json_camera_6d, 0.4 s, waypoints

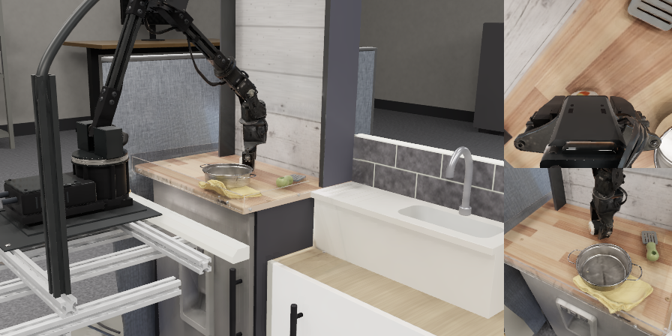R -5 -12 1266, 3 89 46, -8 46 -88, 48. Camera 322, 1 -97 -25
{"arm": {"position": [-0.005, -0.012, 1.266], "rotation": [0.996, 0.014, -0.087, -0.084, 0.458, -0.885], "gripper": 0.048}}

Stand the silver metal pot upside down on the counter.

{"arm": {"position": [-0.002, -0.048, 1.244], "rotation": [0.993, 0.076, -0.095, -0.119, 0.460, -0.880], "gripper": 0.048}}
